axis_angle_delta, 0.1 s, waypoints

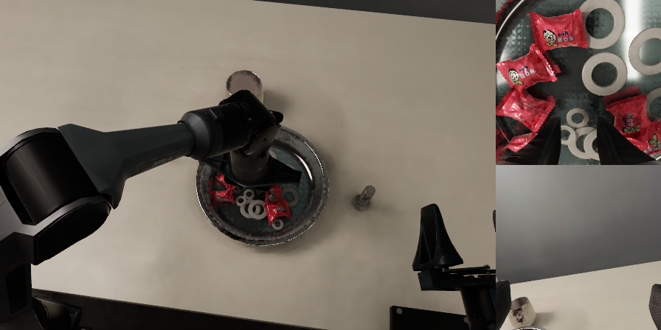R 180 -257 249, 98 20 4, 21 -93 -31, 100. L 275 14 37, 1 -1 -100, -11 -99 1, 26. Camera -13 -19 741, 42 6 -91, 13 -99 0

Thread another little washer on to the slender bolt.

right position: 0.0 0.0 0.0; rotation: -0.83 -0.47 -0.31 0.2
left position: -0.1 0.1 -2.1; rotation: 0.54 0.73 -0.43 1.1; gripper: 2.5
